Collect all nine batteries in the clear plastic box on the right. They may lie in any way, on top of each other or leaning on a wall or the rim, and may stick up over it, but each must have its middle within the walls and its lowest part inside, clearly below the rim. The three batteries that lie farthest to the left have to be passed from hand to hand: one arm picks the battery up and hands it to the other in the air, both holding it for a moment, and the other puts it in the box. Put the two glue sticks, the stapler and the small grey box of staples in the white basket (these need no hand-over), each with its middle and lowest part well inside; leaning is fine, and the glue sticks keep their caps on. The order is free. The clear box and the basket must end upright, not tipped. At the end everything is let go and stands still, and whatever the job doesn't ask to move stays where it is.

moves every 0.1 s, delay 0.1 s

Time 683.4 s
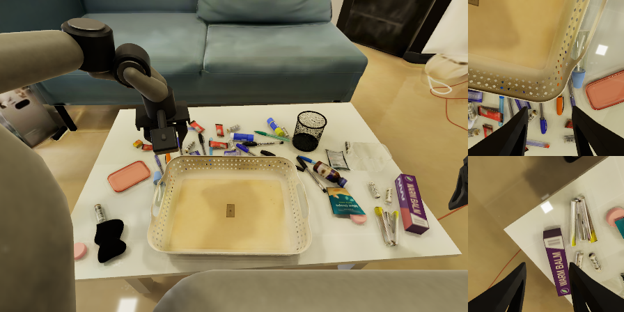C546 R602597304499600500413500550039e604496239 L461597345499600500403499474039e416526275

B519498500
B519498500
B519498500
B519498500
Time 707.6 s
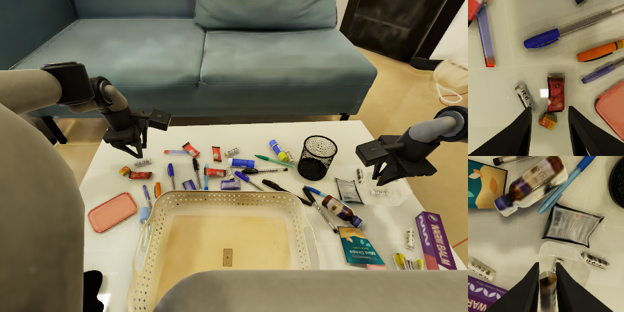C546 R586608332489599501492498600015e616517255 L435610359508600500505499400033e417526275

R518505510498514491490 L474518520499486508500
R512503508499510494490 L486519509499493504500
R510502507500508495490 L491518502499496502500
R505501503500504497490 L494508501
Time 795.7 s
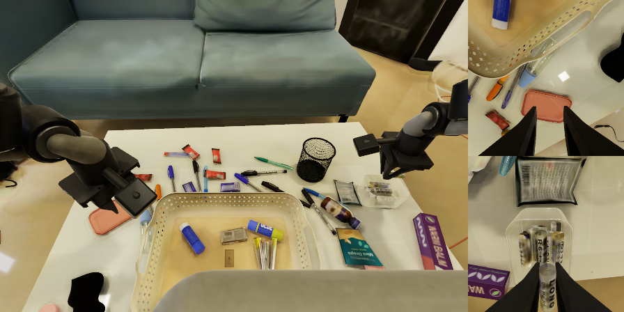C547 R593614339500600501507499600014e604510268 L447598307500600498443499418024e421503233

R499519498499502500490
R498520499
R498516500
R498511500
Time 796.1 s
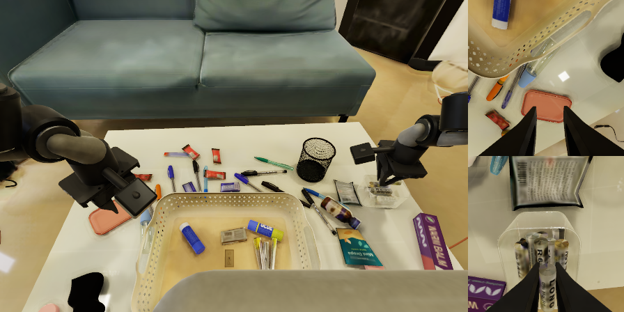C547 R594622338500600500508500600014e604513271 L447598307500600498443499418024e421503233

R498505501500501500514
R499501502500500500509
R499499502500500500507
R498499501
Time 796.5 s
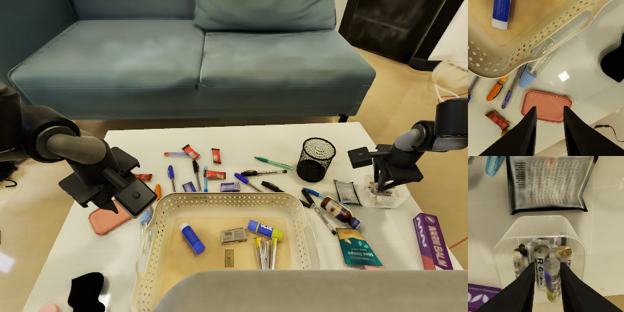C547 R594623338501600500508500600023e604514272 L447598307500600498443499418024e421503233

R498499500
R498499500
R498499500
R498499500
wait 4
R500492499
R500485499
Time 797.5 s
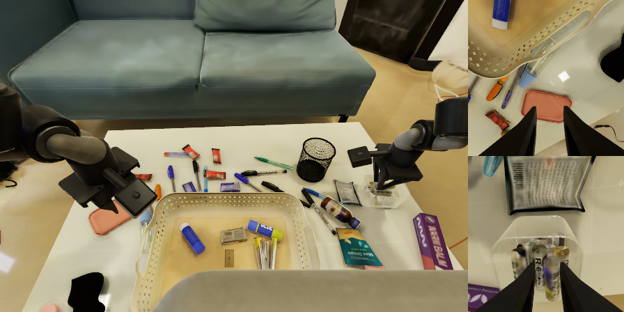C547 R593623338501600500508500600023e604513271 L447598307500600498443499418024e421503233

R495471492499500500527
R494458487500501499527
R491453481501501500516
R490454478
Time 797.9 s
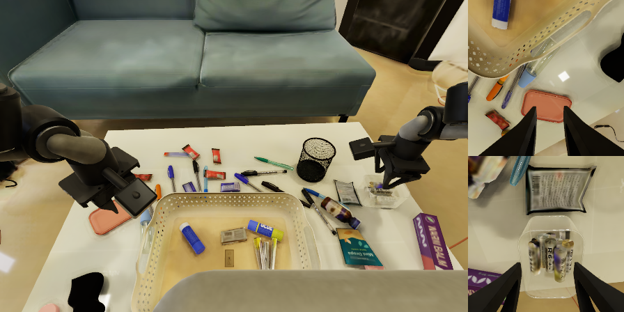C547 R589610334500600500508500600048e604507264 L447598307500600498443499418024e421503233

R492461479
R493467484
R496477488
R498485490
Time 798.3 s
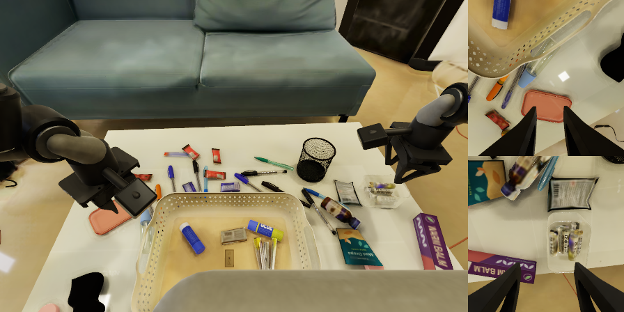C547 R585597328500600501508499600048e604501254 L447598307500600498443499418024e421503233

R500493494
R501497496
R501499497
R501499497
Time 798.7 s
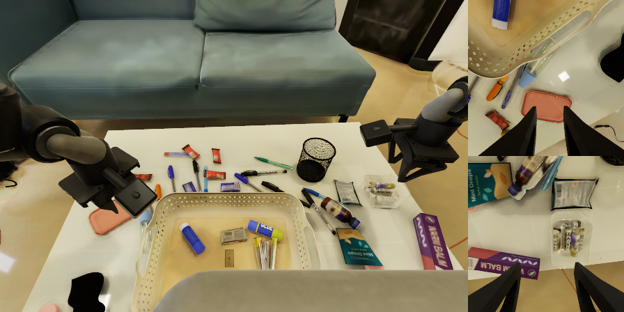C547 R585596327500600501508499600048e604500251 L447598307500600498443499418024e421503233

R501499497
R501499498
R501499499
hold
hold
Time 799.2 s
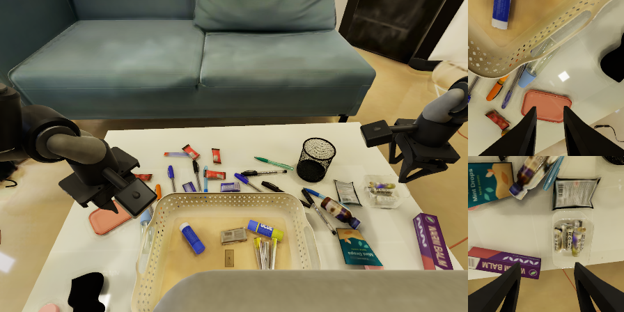C547 R585596327500600500509500600048e604500251 L447598307500600498443499418024e421503233

hold
hold
hold
hold
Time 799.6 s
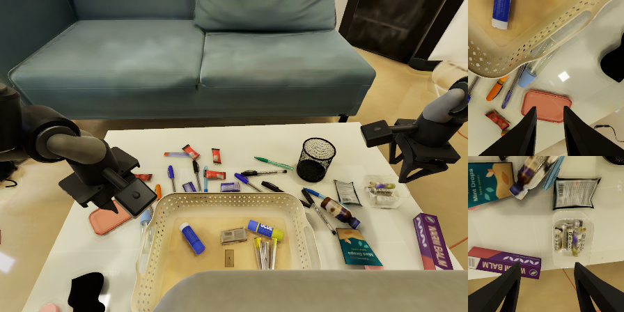C547 R585596326500600500509500600048e604500251 L447598307500600498443499418024e421503233

hold
hold
hold
hold
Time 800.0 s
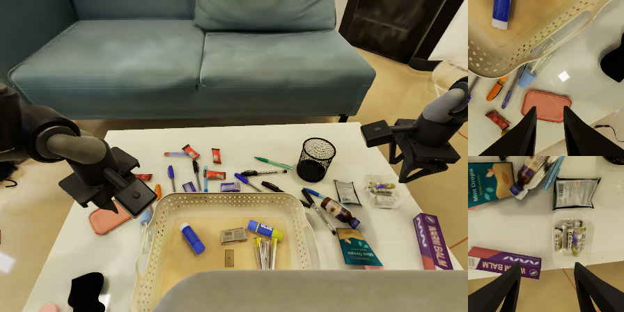C547 R585596326500600500509500600048e604500251 L447598307500600498443499418024e421503233

hold
hold
hold
hold
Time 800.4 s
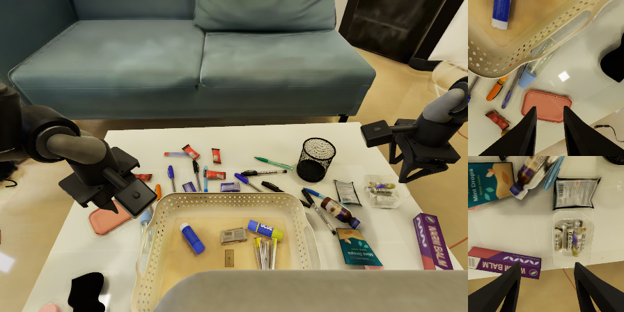C547 R585596326500600500509500600048e604500251 L447598307500600498443499418024e421503233

done
